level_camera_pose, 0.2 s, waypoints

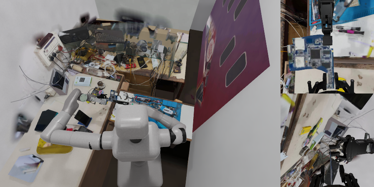R -220 1172 564, -91 24 34, -37 -84 -40, 33. L -309 1188 589, 56 77 30, -20 47 -86, 17. Camera 1330, -1 88 48, 100 1 0
R445793391409524534463416460033 L423797397556577530480547414017

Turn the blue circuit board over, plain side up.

R444793391409524534463416460000 L423797397556577530480547414000
